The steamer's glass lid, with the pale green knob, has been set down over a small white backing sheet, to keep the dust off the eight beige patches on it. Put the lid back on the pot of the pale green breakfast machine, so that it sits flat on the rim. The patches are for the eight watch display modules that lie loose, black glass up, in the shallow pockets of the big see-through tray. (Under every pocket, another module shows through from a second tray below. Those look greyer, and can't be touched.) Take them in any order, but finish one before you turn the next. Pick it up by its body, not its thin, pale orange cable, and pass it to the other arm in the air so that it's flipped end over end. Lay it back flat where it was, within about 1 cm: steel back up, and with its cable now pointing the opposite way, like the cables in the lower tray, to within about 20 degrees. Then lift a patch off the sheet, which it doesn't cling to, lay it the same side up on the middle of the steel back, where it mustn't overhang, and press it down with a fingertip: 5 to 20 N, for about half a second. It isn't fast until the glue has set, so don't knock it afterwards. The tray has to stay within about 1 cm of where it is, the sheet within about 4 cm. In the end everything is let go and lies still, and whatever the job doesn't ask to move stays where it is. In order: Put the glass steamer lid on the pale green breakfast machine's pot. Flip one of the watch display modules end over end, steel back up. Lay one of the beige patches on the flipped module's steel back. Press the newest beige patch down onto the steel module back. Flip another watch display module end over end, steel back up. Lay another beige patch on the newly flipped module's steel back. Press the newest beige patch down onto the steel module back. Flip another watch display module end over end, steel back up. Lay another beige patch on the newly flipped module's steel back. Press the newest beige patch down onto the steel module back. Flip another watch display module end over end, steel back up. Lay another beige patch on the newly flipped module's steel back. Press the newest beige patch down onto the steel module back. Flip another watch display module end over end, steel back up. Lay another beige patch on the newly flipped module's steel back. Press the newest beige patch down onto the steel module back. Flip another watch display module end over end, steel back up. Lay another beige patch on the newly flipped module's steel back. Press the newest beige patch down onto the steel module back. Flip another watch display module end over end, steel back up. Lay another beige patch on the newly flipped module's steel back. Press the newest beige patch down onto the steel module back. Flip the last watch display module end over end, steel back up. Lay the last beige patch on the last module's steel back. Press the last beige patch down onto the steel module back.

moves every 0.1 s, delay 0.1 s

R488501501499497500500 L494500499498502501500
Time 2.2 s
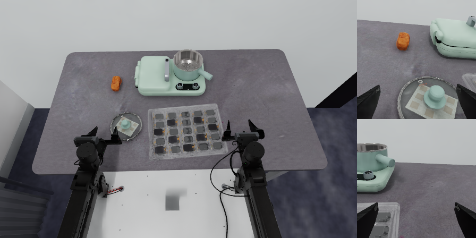C562 R566692353496510599600496504088 L421698347505525597599488498088

R476503502498494499500 L489500499496503503500
R471502503498494499500 L489499498495505504500
R472501503499495500500 L490498498496507504500
R472499503500495501500 L489498498496507504500
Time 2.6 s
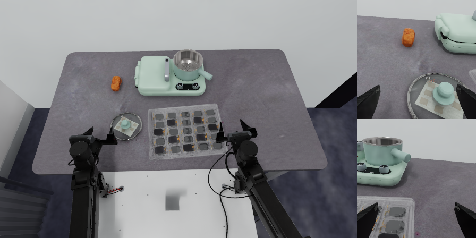C562 R555694353487515598599494515088 L414699346505531595600491498088

R472498504500495501500 L490497498496507504500
R471498504499495501500 L489497499496507504500
R471496504500494501500 L489498499496507504500
R470492505501494502500 L489498498497507505500
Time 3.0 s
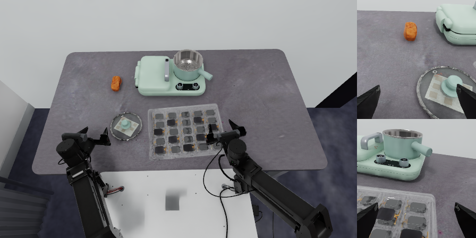C562 R543697353478520596597492524088 L409699346510538592599493492088

R469493505501494502500 L488497498497506505500
R468494505500494502500 L488497498496506504500
R469494505500494503500 L488498498496506504500
R468494505500494503500 L490499498496506504500
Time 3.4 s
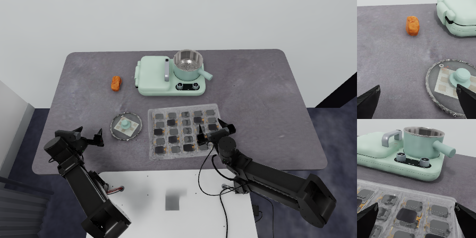C562 R531698354469523592594492533088 L404698345513544589599497487088

R468495504500494502500 L492499498497506503500
R468496504500493502500 L494499498498505502500
R468497504499493502500 L496499499499504502500
R467497504499493502500 L499498499
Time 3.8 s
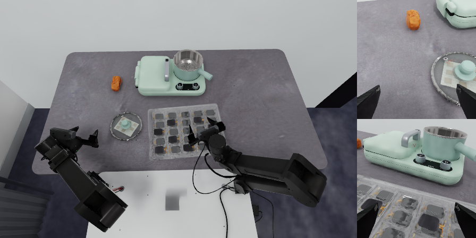C562 R521699355463525589591491540088 L401698344515548587599500483088

R466497504498493501500 L501498500
R466498504498493501500 L502498500
R466500503498492501500 L502498500
R466502503498492501500 L502498500
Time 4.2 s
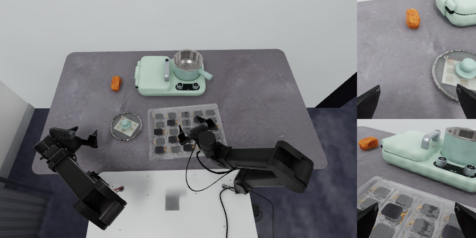C562 R508700355454529584586492550088 L400698344515548586598501482088

R466500503498492501500 L502499500
R466499503498492501500
R466500502498492501500
R466503502497492500500
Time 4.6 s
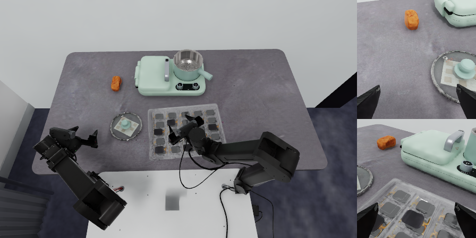C562 R495701356446531578581493558088 L401698344516548586598501481088

R466503502497492499500
R467503502497492499500
R467504502497492499500
R467504502498492499500
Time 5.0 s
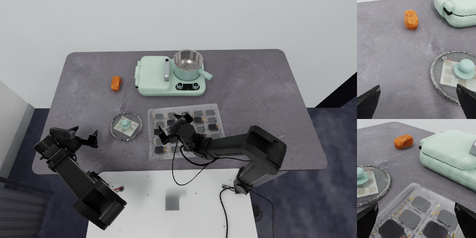C562 R483702357439534572575495566088 L401698344517548586598501481088

R467504502498492499500
R467504502497492499500
R467504501497492499500
R466505501497491499500
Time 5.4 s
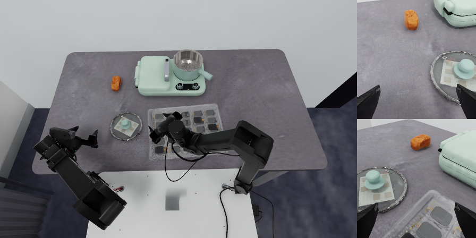C562 R471703357433537565568496573088 L401698344516548586598501481088

R466505501497491499500
R467505501497492498500
R467505501497492498500
R470506501498492498500
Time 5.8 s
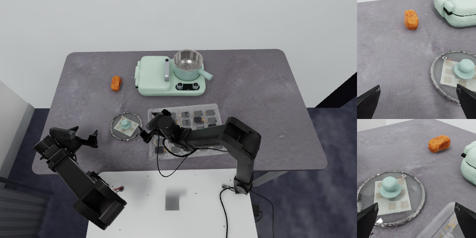C562 R459704358427540556560497580088 L401698344516548586598501481088

R473506501498493499500
R483504500498495499500
R485504500498496499500
R484504501498496499500
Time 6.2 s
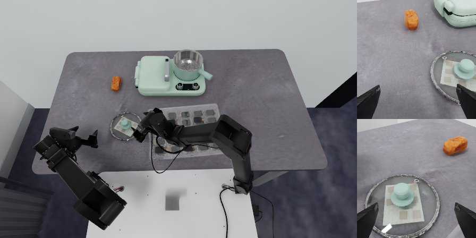C562 R451705358424542551555498584088 L401698344516548586598501481088

R487504500499497500500
R488504500499497500500
R488503500499497500500
R488502500499497500500
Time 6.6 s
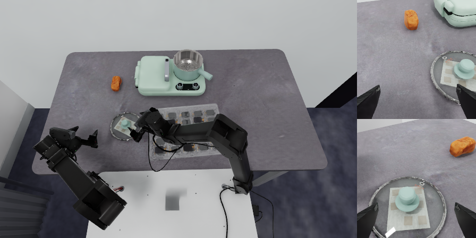C562 R448706358423542548553499585088 L401698344516548586598501481088

R491503500
R491504500499498499500
R491504501499497499500
R490503500499497499500
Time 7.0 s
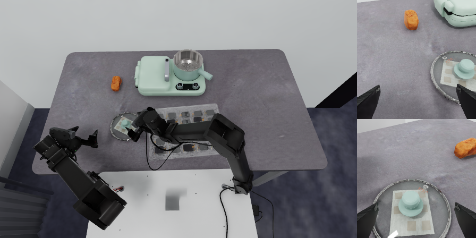C562 R444706358422543545550499587088 L401698344516548586598501481088

R493503500
R496503501
R497503500
R497503500
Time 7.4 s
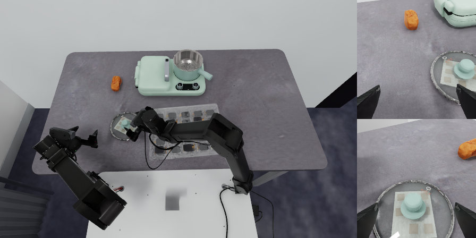C562 R443706358422544544549499587088 L401698344516548586598501481088

R497502500
R497502500
R498502500
hold
hold
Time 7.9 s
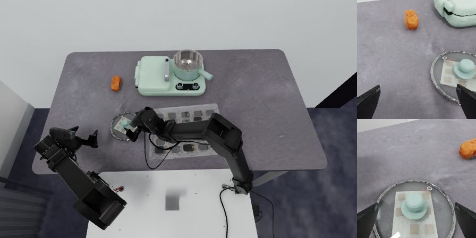C562 R443707358422544544549500587088 L401698344516548586598501481088

hold
hold
R493507503500500501467
R487514506500500501467
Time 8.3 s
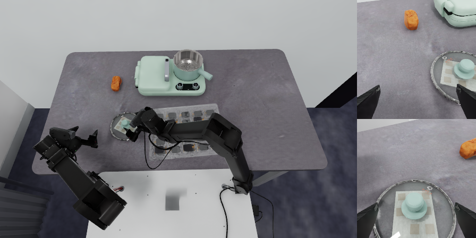C562 R442707359422544544549500587075 L401698344516548586598501481088

R485520507500500500480
R485518507
R490509505
R492508504
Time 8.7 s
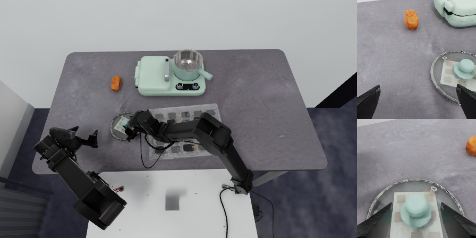C562 R437715361422545543548500588055 L401698344516548586598501481088

R491508505
R492511505
R495508504
R495505503
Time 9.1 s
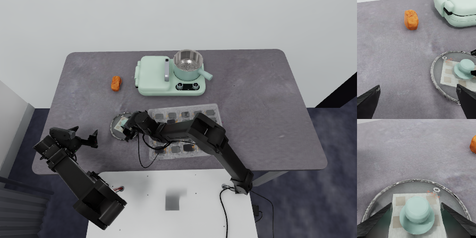C562 R434718362422544543548500588055 L401698344516548586598501481088

R495504503
R496505503
R496506503
R496506504
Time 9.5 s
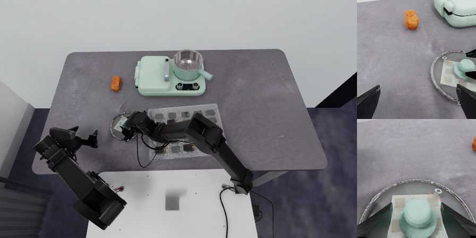C562 R432720363421544543548500588055 L401698344516548586598501481088

R497505503
R499503502
hold
hold
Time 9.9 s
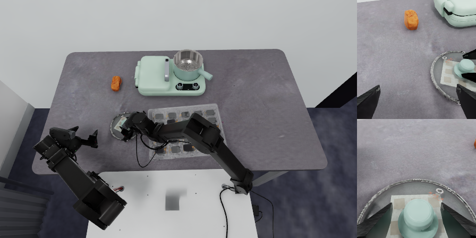C562 R431721364421544544548500588055 L401698344516548586598501481088

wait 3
R500500501500500500460
R500500501500500500460
R500500501500500500460
R500500500500500500468
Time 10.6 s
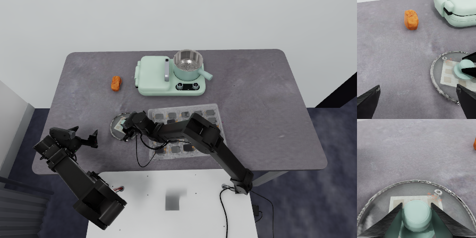C562 R431721364421544544548499587032 L401698344516548586598501481088

R500501500500500500468
R500500500500500500468
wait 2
R502484501
R503468502
R514453510
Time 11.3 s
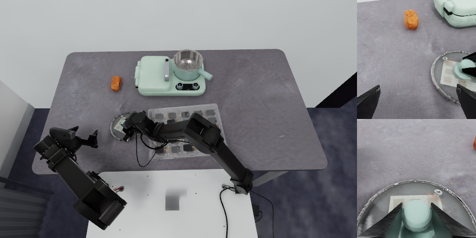C562 R432720364422546543548499587032 L401698344516548586598501481088

R520440518502500503490
R527437525503500504490
R531444524
R532452522501500501490
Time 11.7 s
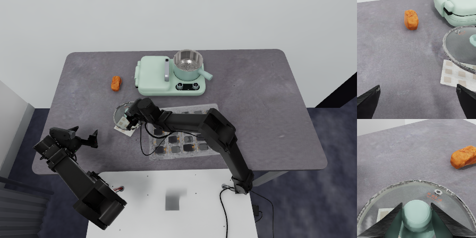C562 R442700373423545544550500587032 L401698344516548586598501481088

R532455522501501501490
R527462519501502502490
R522467517502503502490
R519472514503503502490
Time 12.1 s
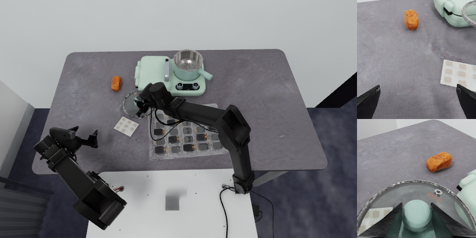C562 R453690381425547547554501584032 L401698344516548586598501481088

R520474514503503502490
R522475517503505503490
R523477518503506503490
R523480517502506503490
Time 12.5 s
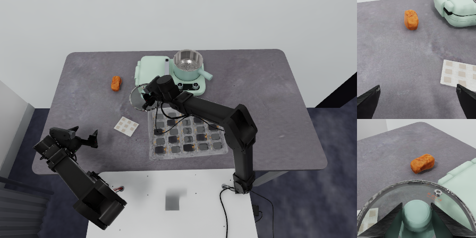C562 R461686387428546551558500581032 L401698344516548586598501481088

R523483517502507502490
R524484518502508502490
R525485518502508502490
R525485519503508502490
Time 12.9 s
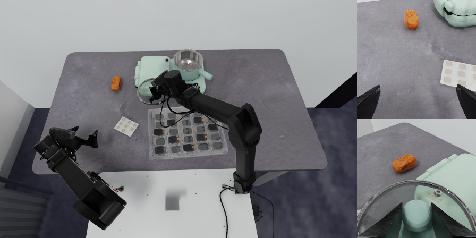C562 R471684395434547558566500575032 L401698344516548586598501481088

R525485519503508502490
R525485519503508502490
R525485519503509503490
R525485519503509503490
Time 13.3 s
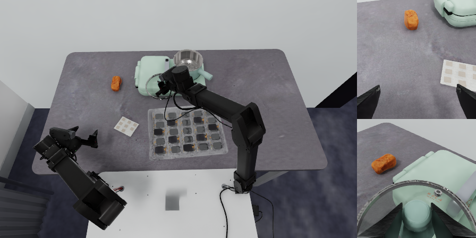C562 R479683402440547564573500568032 L401698344516548586598501481088

R525485519503509502490
R524484519503508502490
R525483519503509502490
R524482520504509503490
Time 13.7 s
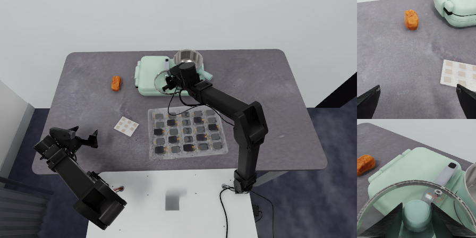C562 R489683409447547570580500560032 L401698344516548586598501481088

R524483520504509502490
R524483521504508502490
R524485521503508502490
R525487520503509502490
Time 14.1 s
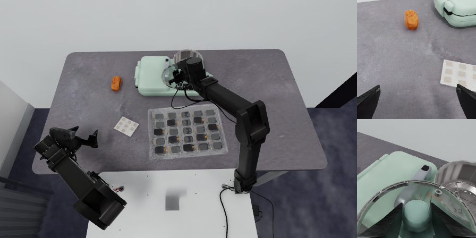C562 R500681417456546577587500550032 L401698344516548586598501481088

R525487520503509501490
R523486519503508501490
R519486516503507502490
R515487513503506502490
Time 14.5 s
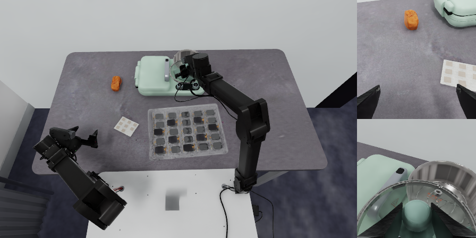C562 R509680424464546581591500541032 L401698344516548586598501481088

R508488508503503501490
R506488507503503501490
R506488507503503501490
R507488508503503501490
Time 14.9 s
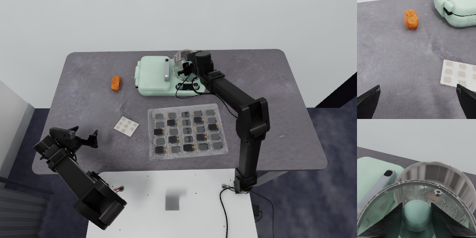C562 R512680426467547582593500537032 L401698344516548586598501481088

R508488507503503501490
R507487507504503501490
R506487507504503501490
R506487507504503502490
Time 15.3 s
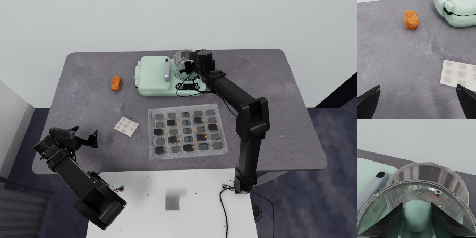C562 R514680428470547583594499535032 L401698344516548586598501481088

R504487506503502502490
R502487504504501501490
R500487502504500501490
R499487502504500501490
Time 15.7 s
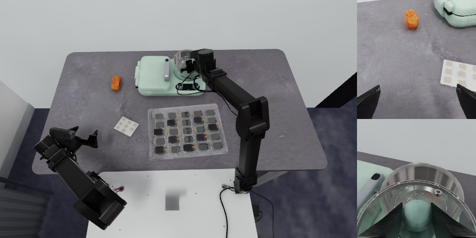C562 R516680429471547583594500533032 L401698344516548586598501481088

R499488502504500501490
R499487502504500501490
R499489502503500501490
R500491501
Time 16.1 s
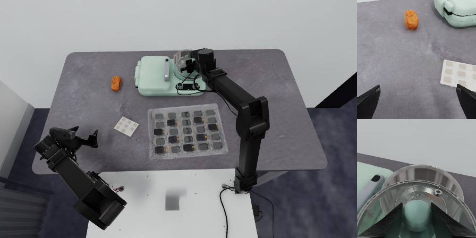C562 R516679430470545584594500533032 L401698344516548586598501481088

R500493500
R500495500
R500497500
hold
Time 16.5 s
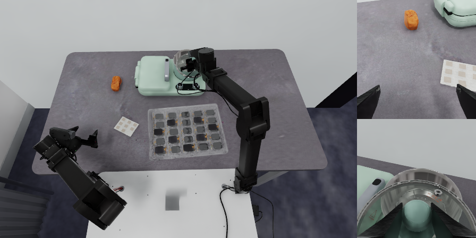C562 R515677430470544585594500533032 L401698344516548586598501481088

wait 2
R498502511
R495503523
R495508530
R496515529
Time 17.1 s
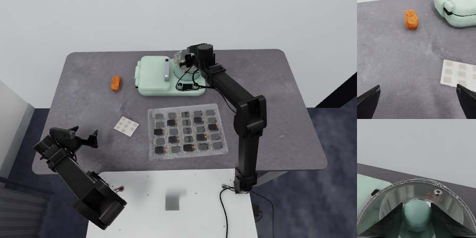C562 R514675437470541586594500533032 L401698344516548586598501481088

R496516527497500498490
R495514523
R496513517
R498517511
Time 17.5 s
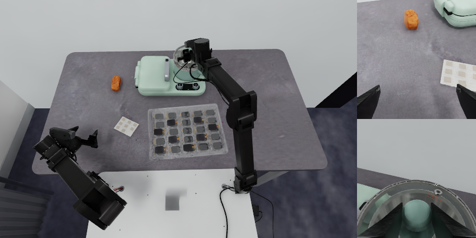C562 R512678446471542586595499532032 L401698344516548586598501481088

R499519506
R499519504
R499514504
R499513503
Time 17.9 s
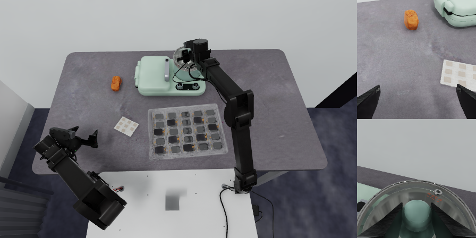C562 R512681448471543585595499532032 L401698344516548586598501481088

R500515502
R500516501
R500518501
R499515501
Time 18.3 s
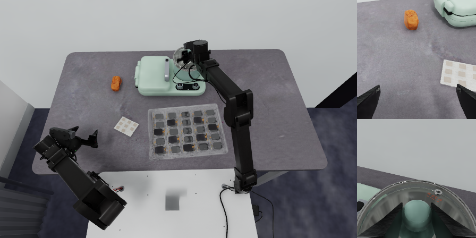C562 R512683448471543586595499532032 L401698344516548586598501481088

R499512500
R500510500
R500510500
R499509500
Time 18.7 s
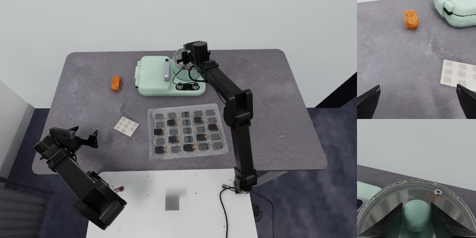C562 R512684449471543586595499532032 L401698344516548586598501481088

R499509500
R500508500
R500506500
R500502500
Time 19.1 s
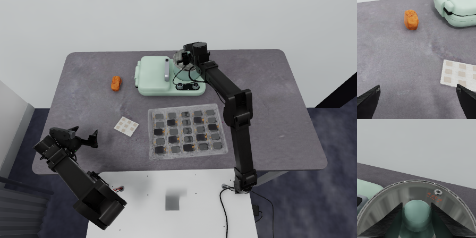C562 R511686449471544585594499533032 L401698344516548586598501481088

hold
hold
R500501500500500500525 L512501502499503501468
R500501500500500500525 L524502503497506502468
R500502500500500500520 L529504503496507503480
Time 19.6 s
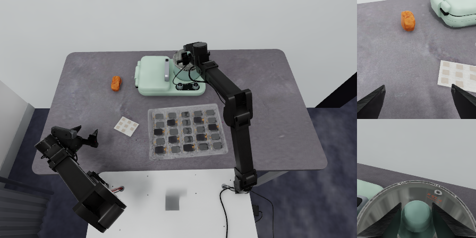C562 R511685449471543586594499533043 L404697345519548586597502477068

R501506498 L528506503496506502495
R505496487 L527506503496506502500
R508484477 L525505504496505503500
R507478480 L516503503497503503500
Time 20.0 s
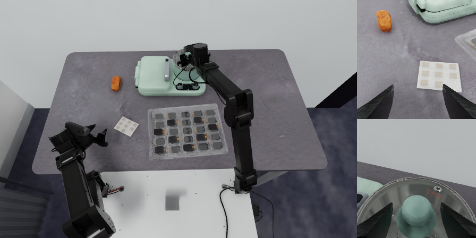C562 R513685445471545585594499533055 L417699347528553580593504464056

R510480481500498499500 L517503503498503503500
R514492477498497498500 L523503504498505503500
R519499475496495497500 L527502506498506503500
R520499476497493497500 L526503506497505504500
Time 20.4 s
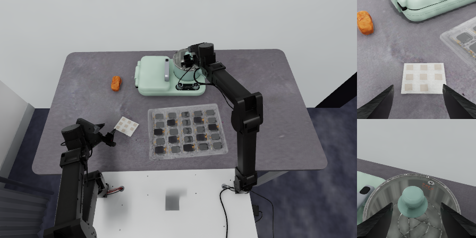C562 R518679437469545584593498536055 L427700347534557575589506456056

R520502476497492497500 L526502507498505504500
R520504475497492497500 L527500508498505504500
R519503475497492497500 L527500508498505504500
R519503475497492497500 L527500508499506504500
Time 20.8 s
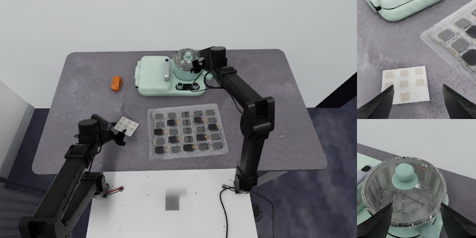C562 R527680429463550579590496544055 L439702349538562568584507446056

R519503475497492497500 L527500507499506503500
R519504475496491497500 L528500507499506503500
R519504474496491497500 L529500508499506503500
R518505473496491497500 L529500508499506503500
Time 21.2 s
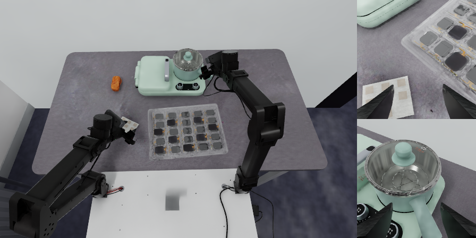C562 R535681420458554573585495553055 L450703351543567561577508437056

R517506473497492497500 L528499508499506503500
R517506473497492497500 L529499508499506503500
R518506474497491497500 L529501507499506504500
R518506473496491498500 L530501507499507503500
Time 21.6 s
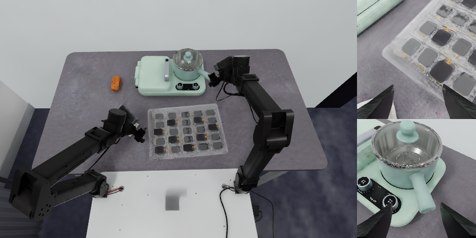C562 R543684411454558567580493560055 L462704353546571553569509428056

R517508472496491498500 L529501507499507503500
R516508472496491498500 L530501507499507503500
R515508472497491497500 L530501507499507504500
R515508471497491497500 L529502506498507504500
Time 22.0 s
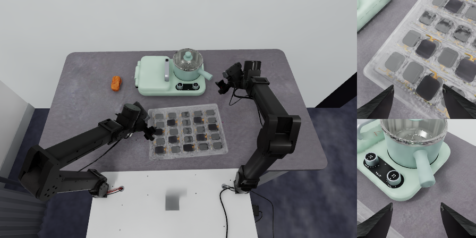C562 R551687402450563560573494568055 L474704356549574546561509421056

R515508471496491498500 L528503505498508504500
R516508471496491498500 L528504504498508504500
R515508471496491498500 L530504503498508504500
R514508471496491498500 L531504503497509504500
